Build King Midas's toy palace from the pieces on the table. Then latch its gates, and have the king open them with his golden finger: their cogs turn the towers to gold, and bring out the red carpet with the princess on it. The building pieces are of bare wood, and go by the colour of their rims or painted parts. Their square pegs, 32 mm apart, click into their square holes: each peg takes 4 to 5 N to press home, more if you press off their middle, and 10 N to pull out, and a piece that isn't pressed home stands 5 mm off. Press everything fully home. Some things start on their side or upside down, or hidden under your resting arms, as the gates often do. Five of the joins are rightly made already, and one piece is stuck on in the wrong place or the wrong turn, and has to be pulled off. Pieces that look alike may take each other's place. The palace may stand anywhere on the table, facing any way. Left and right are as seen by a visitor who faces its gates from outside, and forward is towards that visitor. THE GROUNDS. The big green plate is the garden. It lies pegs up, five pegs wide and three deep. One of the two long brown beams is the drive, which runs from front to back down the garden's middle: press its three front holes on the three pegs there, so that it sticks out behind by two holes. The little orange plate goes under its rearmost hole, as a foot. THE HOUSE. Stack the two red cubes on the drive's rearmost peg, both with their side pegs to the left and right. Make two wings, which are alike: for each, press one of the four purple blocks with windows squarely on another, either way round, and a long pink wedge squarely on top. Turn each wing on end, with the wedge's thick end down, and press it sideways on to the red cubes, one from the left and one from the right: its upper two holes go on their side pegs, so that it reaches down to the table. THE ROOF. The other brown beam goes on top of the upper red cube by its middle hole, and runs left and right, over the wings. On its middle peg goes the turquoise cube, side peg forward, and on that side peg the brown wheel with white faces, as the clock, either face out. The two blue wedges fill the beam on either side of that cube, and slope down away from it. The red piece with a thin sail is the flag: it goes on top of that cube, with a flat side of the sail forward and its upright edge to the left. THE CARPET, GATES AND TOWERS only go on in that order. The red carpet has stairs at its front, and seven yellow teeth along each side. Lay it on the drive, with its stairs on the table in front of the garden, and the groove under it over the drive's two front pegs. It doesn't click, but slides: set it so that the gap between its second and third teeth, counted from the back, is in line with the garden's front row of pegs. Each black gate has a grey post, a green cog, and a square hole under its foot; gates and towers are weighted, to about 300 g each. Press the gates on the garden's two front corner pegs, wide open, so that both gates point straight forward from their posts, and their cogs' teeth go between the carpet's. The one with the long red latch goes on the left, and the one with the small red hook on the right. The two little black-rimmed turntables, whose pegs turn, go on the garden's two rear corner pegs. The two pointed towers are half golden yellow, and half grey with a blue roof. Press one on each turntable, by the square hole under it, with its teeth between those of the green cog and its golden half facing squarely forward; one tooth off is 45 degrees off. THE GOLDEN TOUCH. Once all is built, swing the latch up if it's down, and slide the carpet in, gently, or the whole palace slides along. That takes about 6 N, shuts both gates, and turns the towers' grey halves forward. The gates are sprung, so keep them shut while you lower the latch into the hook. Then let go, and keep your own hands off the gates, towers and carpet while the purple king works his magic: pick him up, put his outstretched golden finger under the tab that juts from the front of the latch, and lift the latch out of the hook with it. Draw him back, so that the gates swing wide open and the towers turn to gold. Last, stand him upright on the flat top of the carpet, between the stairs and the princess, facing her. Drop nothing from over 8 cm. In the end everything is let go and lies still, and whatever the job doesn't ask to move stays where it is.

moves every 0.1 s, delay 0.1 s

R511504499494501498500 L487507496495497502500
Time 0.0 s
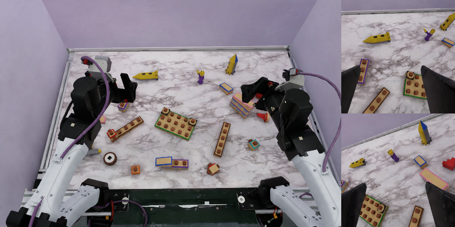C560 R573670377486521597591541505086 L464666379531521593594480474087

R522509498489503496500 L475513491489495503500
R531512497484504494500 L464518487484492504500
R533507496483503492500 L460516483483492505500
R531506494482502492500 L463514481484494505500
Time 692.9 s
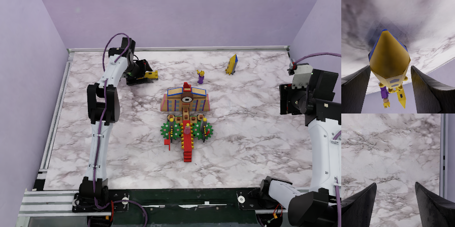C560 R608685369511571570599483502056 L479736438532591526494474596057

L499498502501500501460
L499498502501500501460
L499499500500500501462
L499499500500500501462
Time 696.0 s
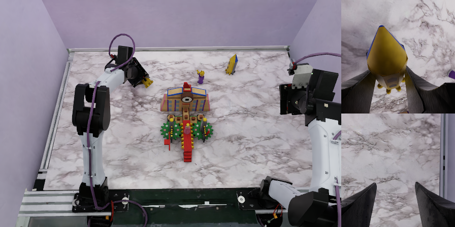C560 R608685369511571570599483502056 L473730431524575562576446536039

L494445507535516516490
L493445506536515516490
L492445504536514517490
L492445504537514517490
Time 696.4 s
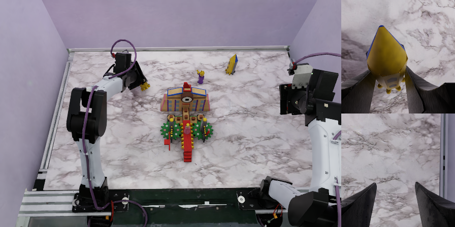C560 R608685369511571570599483502056 L470729427523568570588455515039

L492444503537513518490
L491444503537513518490
L490445501537512519490
L490446500537511519490
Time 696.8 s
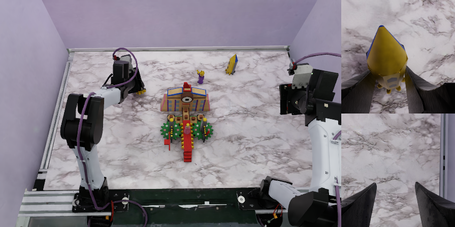C560 R608685369511571570599483502056 L467728421522559578595469497039

L489450498538510519490
L490453498537509518490
L493452503533507514490
L496456508528505509490
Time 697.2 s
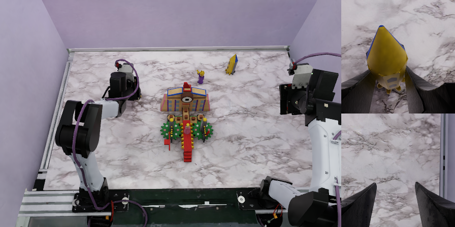C560 R608685369511571570599483502056 L464729415521549585598488482039

L498460511524503505490
L499464511521502503490
L500468511519501502490
L500469511517501501490
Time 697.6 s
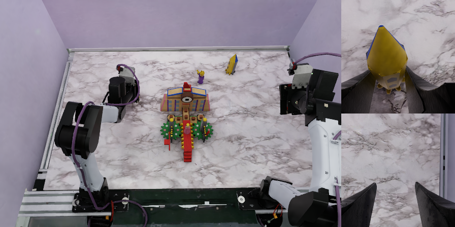C560 R608685369511571570599483502056 L463728415521542588598496478039

L501474510516501500490
L501478508514501500490
L501483507513501500490
L501484506512501500490
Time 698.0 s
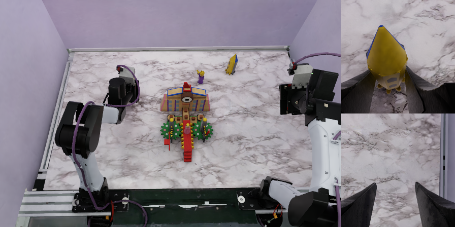C560 R608685369511571570599483502056 L463728415521539590598497478039

L501480507512501500490
L501477508512501499490
L501477507512501499490
L501477507512501499490
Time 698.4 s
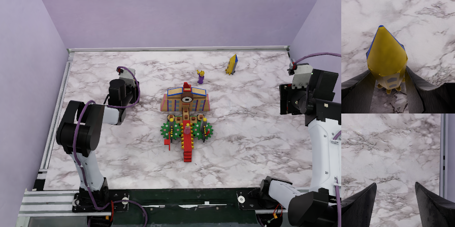C560 R608685369511571570599483502056 L463729415521539590598497478039

L501477507512500500490
L500477507511500500490
L500477507511500500490
L501477507511501499490
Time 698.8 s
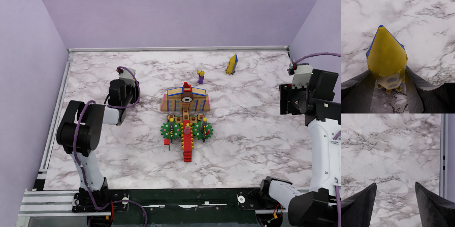C560 R608685369511571570599483502056 L463729416521538590598498478039

L501477507511501499490
L501477507511501499490
L500477507511501500490
L500477507511500500490
L500477507511500500490
L500477507511500499490
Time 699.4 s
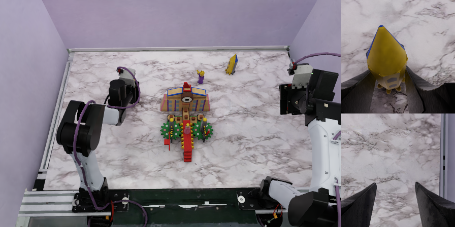C560 R608685369511571570599483502056 L463729416521538590598498478039

L501478507510501499490
L501478507510501499490
L501478507510501499490
L500478507510500499490
L500478507510500500490
L500478507510500500490
L500478507510500499490
L501478507510500499490
L501478507510501499490
L501478507510501499490
L501478507510501499490
L500482507511500499490
L500487507512499499490
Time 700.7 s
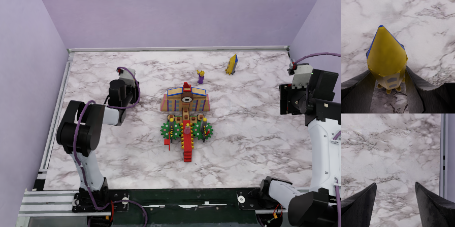C560 R608685369511571570599483502056 L463729416521537590598498478039

L501492507512499499490
L501496506511499499490
L502494505510500499490
L501496503508500499490
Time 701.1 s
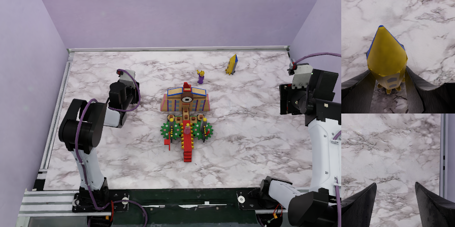C560 R608685369511571570599483502056 L463729417521531593598498478039

L500498502506500499490
L500499501504500500490
L500501500503500500490
L500503500
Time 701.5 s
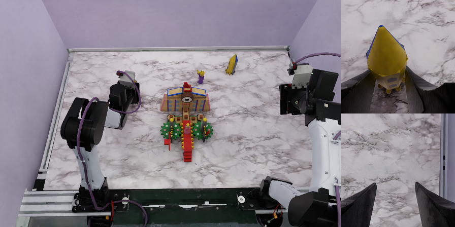C560 R608685369511571570599483502056 L463729417521528594598499478039

L500505499
L500505499
L500504498
L500505497
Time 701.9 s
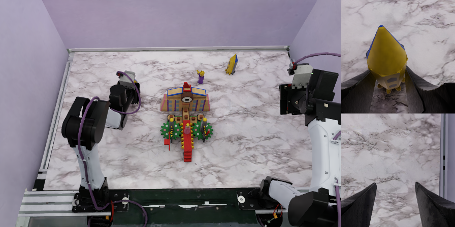C560 R608685369511571570599483502056 L463729418521526594598499478039

L500505497
L500505497
L500505497
L500505497
L500505497
L500504497
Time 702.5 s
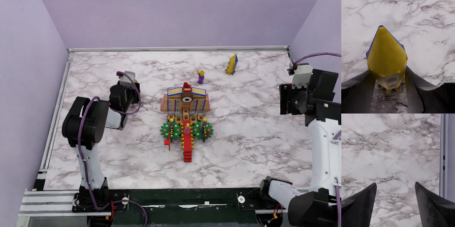C560 R608685369511571570599483502056 L463729418521525594598499478039

L500504497
L500504497
L500504497
L499504497
L499504497
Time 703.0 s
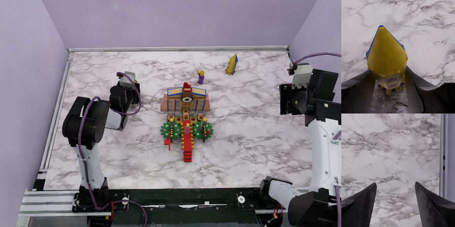C560 R608685369511571570599483502056 L463729418521524595598499478039

L500504498
L500504498
L500504498
L500504498
L500504498
L500504498
L500504498
L499504498
L500504498
L500504498
L499504498
L500504498498500500532
L500504498498500500532
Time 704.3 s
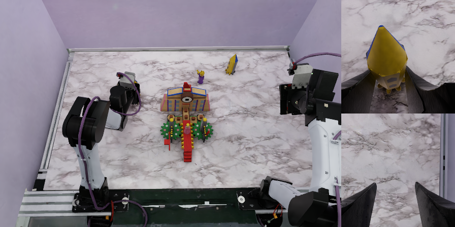C560 R608685369511571570599483502056 L463729418521524595598499478039

L499504498499500500530
hold
L500498502
L500497503
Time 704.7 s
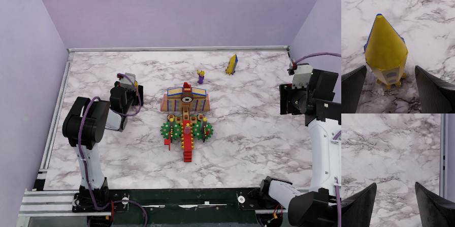C560 R608685369511571570599483502056 L463731417521527594598499478069

L500496503
L499487499
L498477495
L497466489
L496452487503500499500
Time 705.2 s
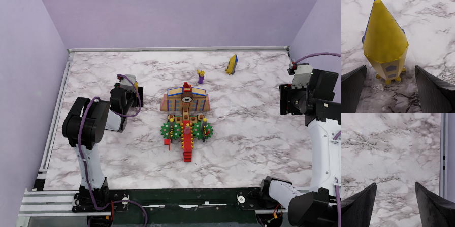C560 R608685369511571570599483502056 L463732415521530593598499478069

L495444484505500499500
L494447480504500499500
L492454473501499500500
L491458469498499500500
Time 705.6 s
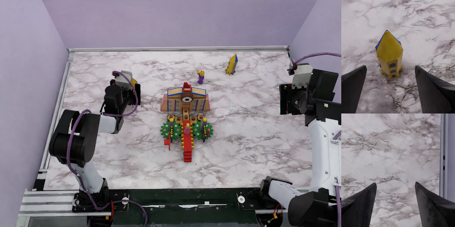C560 R608685369511571570599483502056 L462718409521526594598499478069

L493464478493498500500
L495471489488497499500
L498482501483496499500
L500484510480495499500
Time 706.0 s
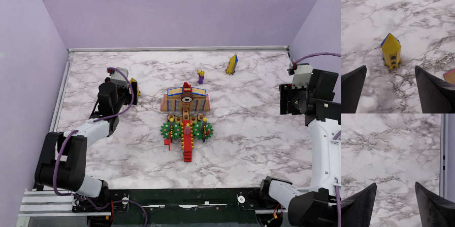C560 R608685369511571570599483502056 L460707403520530593598499479069

L501484511479494499500
L501487511478493499500
L500492509476493500500
L499494507475492500500
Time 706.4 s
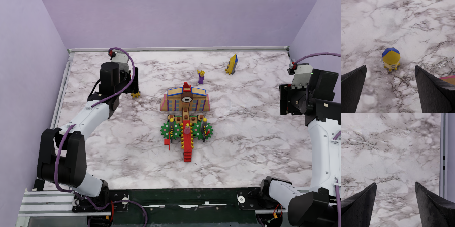C560 R608685369511571570599483502056 L461700409517545588598496483069

L499491506476492501500
L499489505477492501500
L499489503478492502500
L499489502478492502500
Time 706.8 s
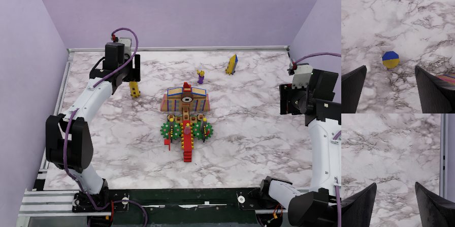C560 R608685369511571570599483502056 L462696414511562577599494490069

L498490501480492502500
L498490500481493502500
L497490498483493502500
L497489498484494502500
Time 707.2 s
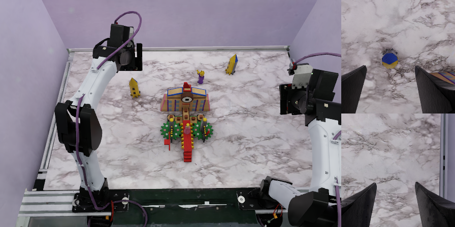C560 R608685369511571570599483502056 L463693419506574566600495496069

L497491495486494502500
L497493494486494502500
L496504490486494503500
L496512490486494503500
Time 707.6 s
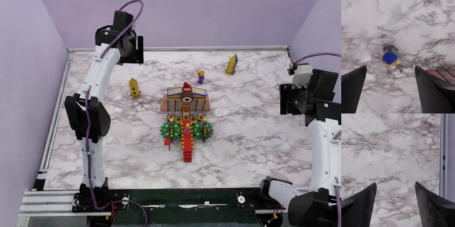C560 R608685369511571570599483502056 L464690422503581558600497500069

L495519487488495503500
L495517489492496502500
L496511491497496501500
L496506495499497500500
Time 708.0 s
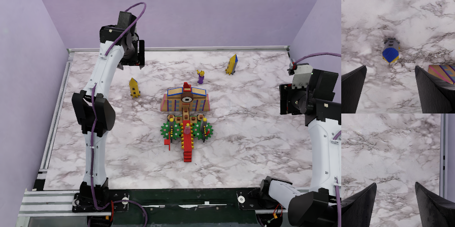C560 R608685369511571570599483502056 L463698419499588547600500502069

L498494499503497499500
L499483503507497498500
L499484503508497498500
L498487500507498498500
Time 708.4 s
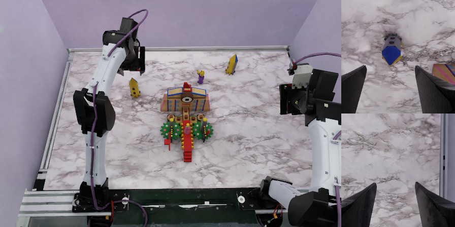C560 R608685369511571570599483502056 L463704418498590543600501503069

L498483501508498498500
L499477504509498498500
L499473505509498498500
L499473505508498498500
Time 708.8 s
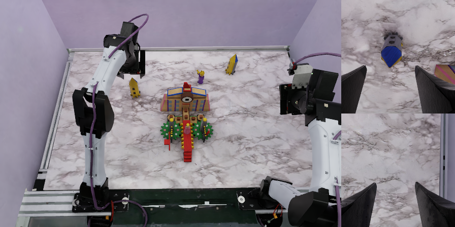C560 R608685369511571570599483502056 L463707417498591542600501503069

L498474503507498498500
L498474503507498498500
L498474503507498498500
L499474503507498499500
L498474503507498498500
L498474503507498498500
L499474503507498498500
L498474503507498498500
L499474503507498498500
L499474503507498498500
L498474503507498498500
L499474503507498498500
L499474503507498498500
L498474502507498498500
L498474503507498498500
L498474503507498498500
L499474503507498498500
L499474503507498498500
L499474503507498498500
L499474503507498498500
L498474503507498498500
L498475502507498499500
L499478503506498499500
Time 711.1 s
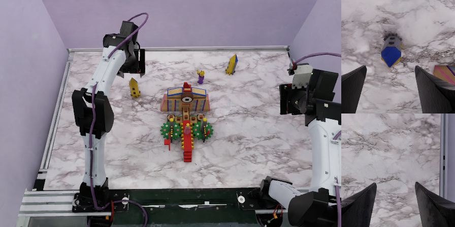C560 R608685369511571570599483502056 L463705417498590544600501503069

L499484503505498499500
L499489503504498499500
L499491502503499500500
L499491502
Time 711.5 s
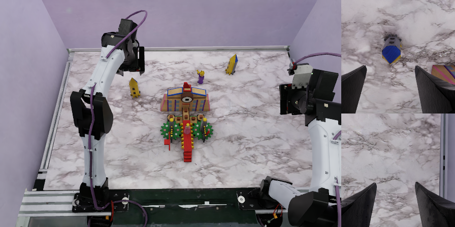C560 R608685369511571570599483502056 L463702418498589546600500504069

L499491502
L499491502
L499491502
L499491502
L499491502
L499491502
L499492501
L499494500
L500497500
hold
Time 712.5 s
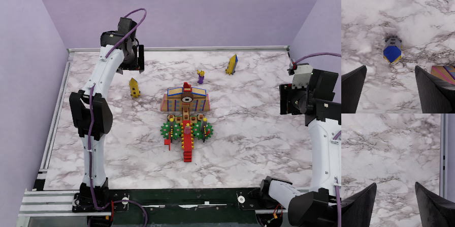C560 R608685369511571570599483502056 L463700418498587548600500504069

L500502501
L500502501
L500502501
L500502501
L500503500
L500503500
L500503500
L500503500
L500503500
L500503500
L500503500
L500503500
L500503499
L500503499
L500503499
L500503499
L500509499
L500515499
L499521498
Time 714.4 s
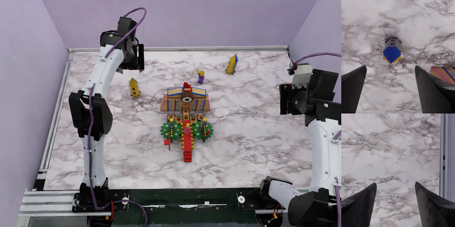C560 R608685369511571570599483502056 L463700418498587549600500504069

L499522498
L500520500
L500518502
L500517502
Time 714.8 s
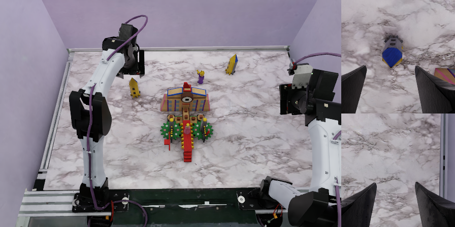C560 R608685369511571570599483502056 L462707417497588547600501504069

L500517502
L500517501
L500517502
L500518501
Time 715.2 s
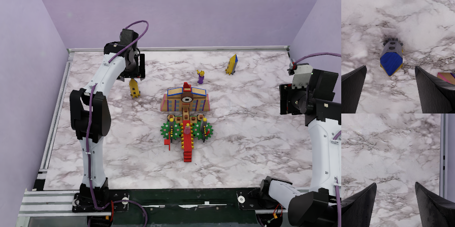C560 R608685369511571570599483502056 L462712417497588548600501504069

L500518501
L499517501
L499515500
L499512501
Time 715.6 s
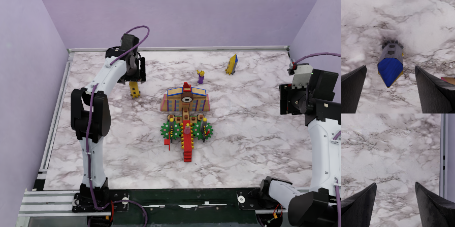C560 R608685369511571570599483502056 L462718417497588548600501504069

L500509500
L500508500
L500510499
L498513497
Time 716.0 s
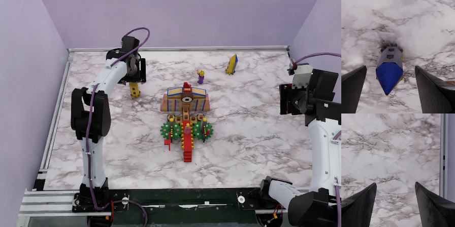C560 R608685369511571570599483502056 L463719418498587549600500504069

L498513497
L499510497
L499506498
L499506498
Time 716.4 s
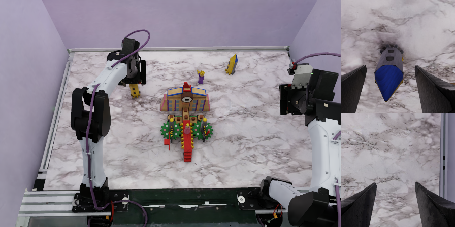C560 R608685369511571570599483502056 L463722418498587549600500504069

L498506497
L499506497
L499506496
L499506496
L498506496
L498506496
L498506496
L499506496
L499506496
L499505496
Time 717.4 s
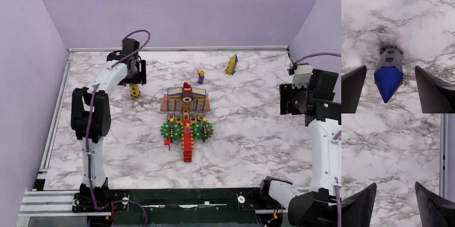C560 R608685369511571570599483502056 L463722418498587550600500504069

L499504497
L499504497
L499504497
L499504497
L499504497
L499503498
hold
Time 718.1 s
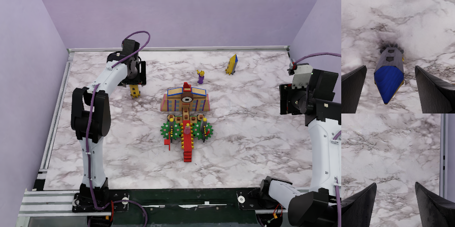C560 R608685369511571570599483502056 L463723417498587549600500504069

hold
hold
L501499500499501500460
L501499500499501500460
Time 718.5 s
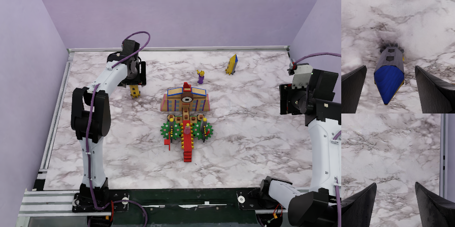C560 R608685369511571570599483502056 L462723417498587548600500504064

L501499500499501500460
L501499500499501500464
L500499500499501500465
L500499500499500500465
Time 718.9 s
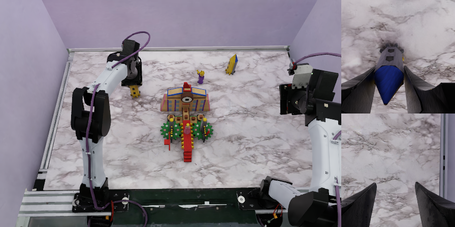C560 R608685369511571570599483502056 L463723417498587548600500504036

hold
hold
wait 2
L501490502
L502480505
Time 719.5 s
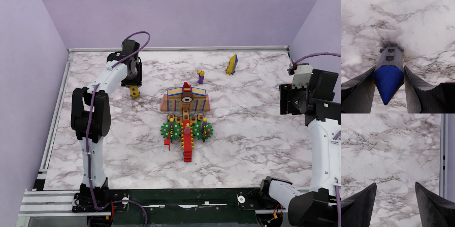C560 R608685369511571570599483502056 L462723416497588547600501504036

L503464503
L504456499
L507460482
L510464466
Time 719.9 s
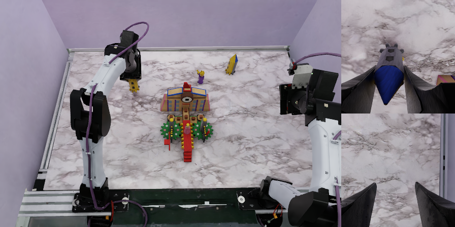C560 R608685369511571570599483502056 L463712418498587549600500504036

L513472453
L513473449
L509478458
L509484463503498500490
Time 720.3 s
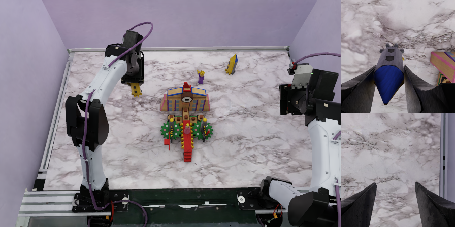C560 R608685369511571570599483502056 L467705405499589545600500502036

L511489466502498500490
L511494469
L519491471502498500490
L523488472503497500490
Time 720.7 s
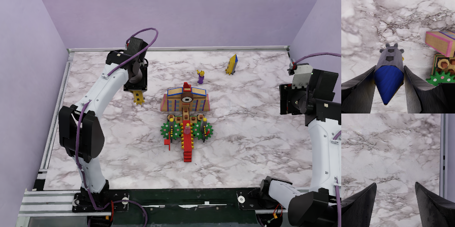C560 R608685369511571570599483502056 L472701394500589545600500501036

L521489476503497500490
L522488474503497500490
L521487472502496501490
L516489475502496501490
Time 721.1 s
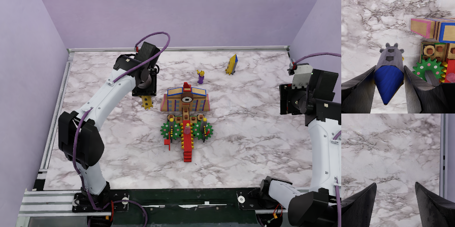C560 R608685369511571570599483502056 L481698386501589546600499499036

L522486480502496501490
L527482487504496501490
L525480494505496501490
L532486504505496501490
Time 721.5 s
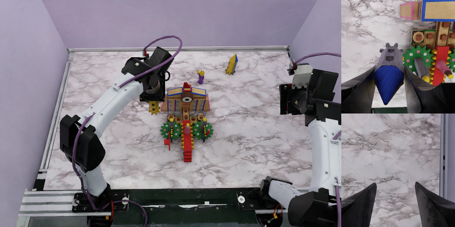C560 R608685369511571570599483502056 L489693378501588547600499499036

L534499511502496502490
L529507513500496503490
L522518512500496503490
L515522507501496503490
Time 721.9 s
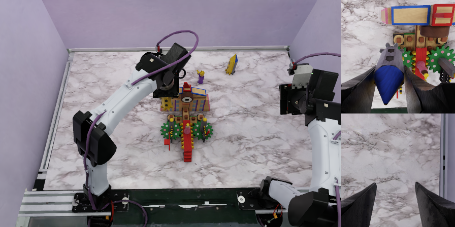C560 R608685369511571570599483502056 L501690380502587549600498499036

L511522507502496502490
L509519508502497502490
L506523508502497502490
L503524508502497502490
